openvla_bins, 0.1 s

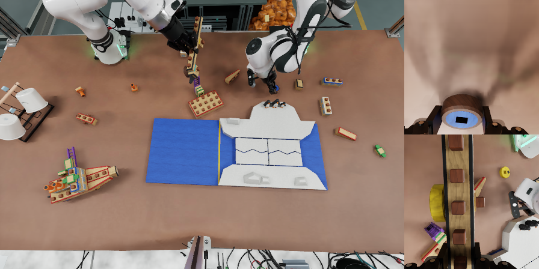R -40 -348 813, 51 25 82, 85 1 -53, 32. L 390 -251 1054, 52 28 81, 0 -94 33, 51. Camera 936, -2 -33 -94

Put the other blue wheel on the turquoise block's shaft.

128 128 128 128 128 128 0 127 127 125 128 128 128 33
